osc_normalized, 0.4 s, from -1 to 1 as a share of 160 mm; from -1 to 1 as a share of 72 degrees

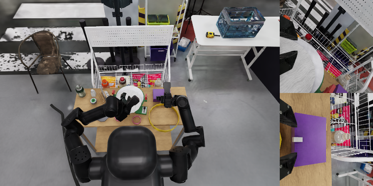R 571 -239 193, 61 -1 -79, -1 -100 1, 58. L 538 44 275, 87 -7 -48, -39 -69 -61, 26. Camera -147 -31 1361, 54 -1 -84, -2 -100 1

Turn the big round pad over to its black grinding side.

[0.000, 0.000, 0.000, 0.000, 0.000, 0.000, -0.20, -0.320, 0.089, -0.017, 0.157, -0.136, -0.082, 0.47]
